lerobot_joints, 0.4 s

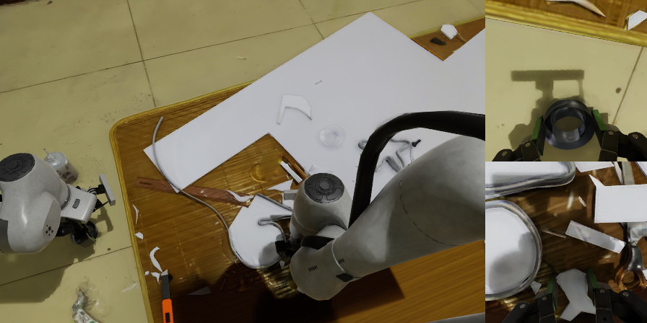R joints -17 4 39 -166 -1 165 33, 296 -147 12, -7 1 -100, -16 -99 0, 41. L joints -126 -29 140 -131 36 149 56, 512 366 17, 0 0 -100, -94 -34 0, 63. Camera 80 67 936, 49 -14 -86, -28 -96 0
{"right_j1.pos": -16.6, "right_j2.pos": 3.7, "right_j3.pos": 38.7, "right_j4.pos": -166.1, "right_j5.pos": -0.5, "right_j6.pos": 165.5, "right_j7.pos": 32.6, "right_grip.pos": 47, "left_j1.pos": -126.4, "left_j2.pos": -28.9, "left_j3.pos": 139.6, "left_j4.pos": -131.4, "left_j5.pos": 36.4, "left_j6.pos": 148.9, "left_j7.pos": 55.8, "left_grip.pos": 72}

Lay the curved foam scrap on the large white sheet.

{"right_j1.pos": -15.5, "right_j2.pos": -9.4, "right_j3.pos": 41.8, "right_j4.pos": -166.0, "right_j5.pos": 19.8, "right_j6.pos": 154.6, "right_j7.pos": 13.5, "right_grip.pos": 1, "left_j1.pos": -125.1, "left_j2.pos": -27.3, "left_j3.pos": 137.9, "left_j4.pos": -131.8, "left_j5.pos": 34.3, "left_j6.pos": 148.0, "left_j7.pos": 57.2, "left_grip.pos": 100}
